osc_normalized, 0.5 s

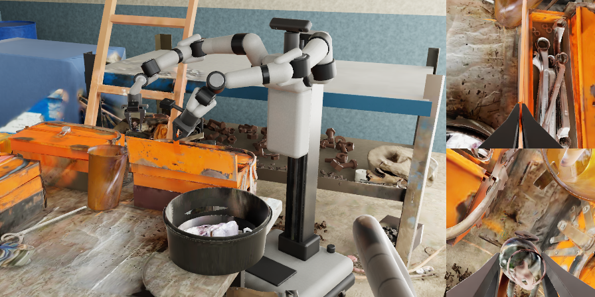R 455 -414 265, 13 14 -98, 73 -68 0, 36. L 544 -82 318, 9 -59 -80, -94 -33 14, 2. Camera 1678 1152 887, -70 -63 -34, -67 75 0

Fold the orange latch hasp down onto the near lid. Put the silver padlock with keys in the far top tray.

[0.298, 0.601, 0.136, -0.030, 0.026, 0.682, 1.00, 0.000, 0.000, 0.000, 0.000, 0.000, 0.000, 1.00]
